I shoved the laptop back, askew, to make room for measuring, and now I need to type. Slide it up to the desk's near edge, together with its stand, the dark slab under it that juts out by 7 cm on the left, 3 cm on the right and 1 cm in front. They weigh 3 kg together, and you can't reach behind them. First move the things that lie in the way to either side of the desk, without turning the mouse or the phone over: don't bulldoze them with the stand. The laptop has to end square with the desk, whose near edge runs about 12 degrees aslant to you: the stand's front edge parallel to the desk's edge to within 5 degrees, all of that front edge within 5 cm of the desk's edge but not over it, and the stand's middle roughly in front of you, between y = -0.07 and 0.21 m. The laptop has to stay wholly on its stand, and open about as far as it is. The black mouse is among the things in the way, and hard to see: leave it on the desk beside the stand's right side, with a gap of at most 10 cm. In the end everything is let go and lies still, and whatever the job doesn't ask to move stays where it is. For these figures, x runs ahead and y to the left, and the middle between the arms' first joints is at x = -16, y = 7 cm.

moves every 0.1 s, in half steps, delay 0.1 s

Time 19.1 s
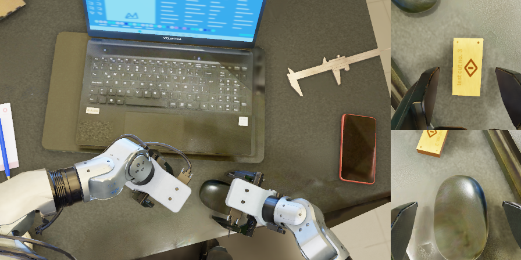C576 R526705266433570523534502594081e575659216 L495707270533592479443501418056e443650257

R502520500 L502518496
R502518502 L500516496
R502518502 L500516496
R502520502 L502516496
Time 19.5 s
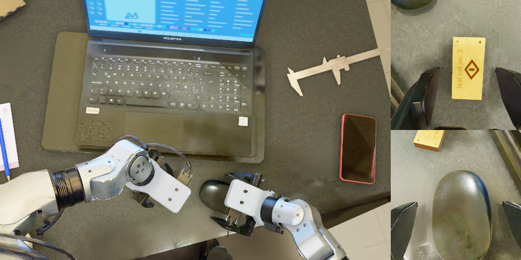C576 R526708265433570523534502594081e574660215 L495710270533592479443501418056e444651257

R502514502 L502512496
R502508502 L502508496
L500504496
L500504496
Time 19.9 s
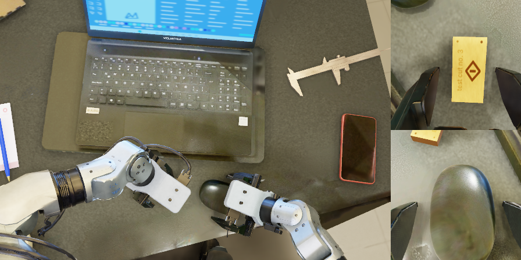C576 R526711265433571523535502594081e574661215 L495711270533592479443502418056e444652257

L502504494
L500504496
hold
hold
hold
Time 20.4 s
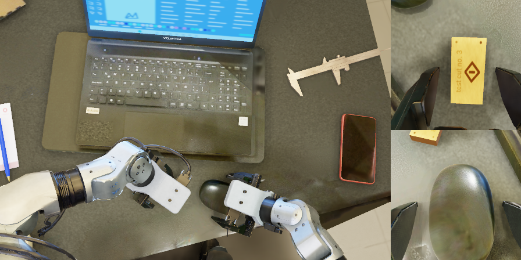C576 R526711266433571523535502594081e574661216 L495711269533592478443501418056e444652257

hold
R500500500498502500460 L502500498500500500460
R500500500498502500460 L500500498500500500460
R500500500500500500460 L500500500500500500460
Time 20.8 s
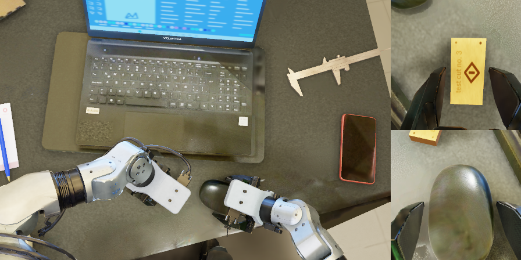C576 R526711266433571524535502594066e574661216 L495711269533592478443501418037e444652257

R500500498500500500460 L500500500500498500469
R500500498500500500460 L500500500500498500469
R500500498500500500460 L500500500500498500469
hold
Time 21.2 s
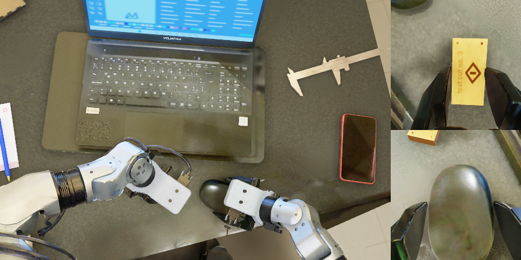C576 R526711266433571524535502594063e574661216 L496711269533592478443501418032e444652257

hold
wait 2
R500474500 L498474500
R500448500 L498450500
R507430509500504500490 L474446498500494500490
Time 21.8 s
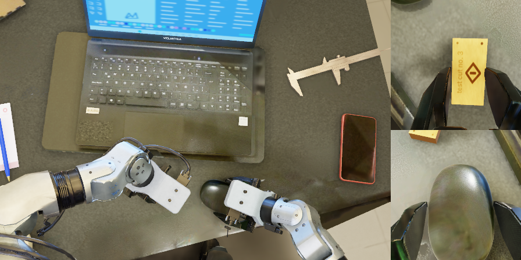C576 R527709266434571524535501594063e574660216 L495710270533592480444502417032e443651256

R515428517500508502490 L450458493498488498490
R515446517500510502490 L448474492498488498490
R532466530502516502490 L451484489498488498490
R549482543502524502490 L445492490498486498490
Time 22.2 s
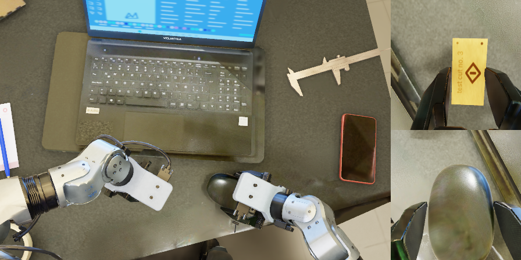C576 R529699268435571526539502592063e577655216 L486703270534592483451502413032e435646252

R563488552502528502490 L432496493498482498490
R566490557502530502490 L434496491500484496490
R570492557502530500490 L434494491500484496490
R570492559502530500490 L434494493500484496490
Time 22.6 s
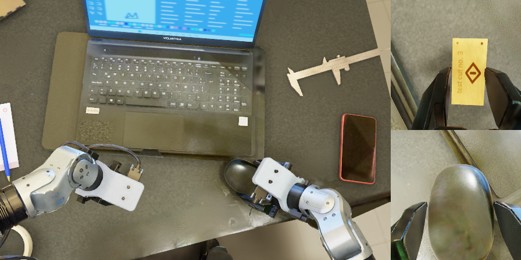C576 R539698274440572535553502585063e577655216 L473703269535593486462501408032e427643245

R570492559502530500490 L434496493500484496490
R570494559504532502490 L432498495500482496490
R570494557502532500490e491514521 L430498497500482496490
R572494557502532500490 L430496497500482496490
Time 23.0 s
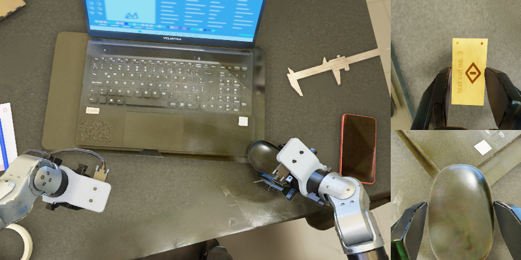C576 R550698283446571545566503575063e576655219 L459703267537593491472501404032e421639236

R576494559502532498490 L428498497498480496490
R578496556502532498490 L428498495498480498490
R575500553502530498490 L424500495498480498490
R575502553500530498490 L420500495500478498490
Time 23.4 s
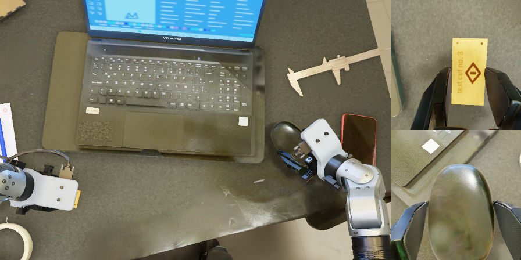C576 R561697292455571555579502561063e574657224 L446703267538592495484502401032e419636229

R571504551500528498490 L422500495500480498490
R556522536500522500490 L428506495500480498490
R541534523500516498490 L438510498498482498490
R527536516500510498490 L444512496498484498490
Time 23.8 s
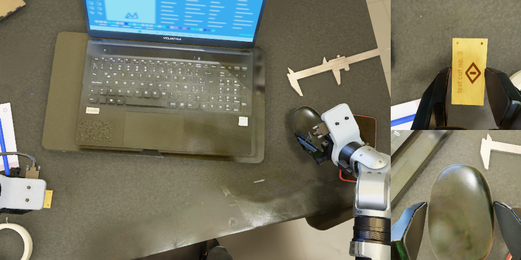C576 R571700299464571560587503549063e572657230 L434703266538592500495502400032e418635226

R521524515502506496490 L456510497500488498490
R513522511 L472516496500492498490
R507518509 L486520497
R503514508 L494522498
